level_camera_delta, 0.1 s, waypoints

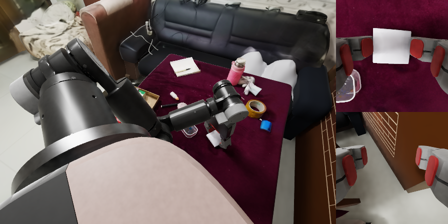R 677 735 -145, 64 66 39, 52 -1 -85, 106. L 257 755 415, 21 97 11, 48 0 -88, 56. Base. Head 58 52. Camera 776, 0 79 61, 100 0 0

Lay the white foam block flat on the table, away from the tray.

R500500500500500500500 L499503500499500501499 B500500500 E497500
